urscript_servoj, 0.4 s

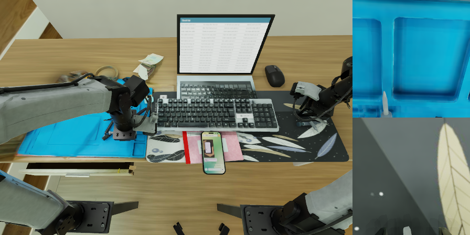R joints -29 120 87 -56 -8 -90, 356 -470 24, 8 11 -99, 88 -48 2, 28. L joints -29 104 62 -53 -5 56, 257 175 15, -2 12 -99, -100 -9 1, 32. Camera 56 -5 551, 45 2 -89, 2 -100 -1
servoj([-0.5035, 2.0952, 1.5215, -0.9820, -0.1357, -1.5731]) # right
rq_move(181) # right
servoj([-0.5050, 1.8141, 1.0773, -0.9170, -0.0957, 0.9728]) # left
rq_move(172) # left

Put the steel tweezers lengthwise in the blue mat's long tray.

servoj([-0.5036, 2.0966, 1.5215, -0.9819, -0.1364, -1.5718]) # right
rq_move(255) # right
servoj([-0.5054, 1.8157, 1.0763, -0.9069, -0.1029, 0.9727]) # left
rq_move(255) # left
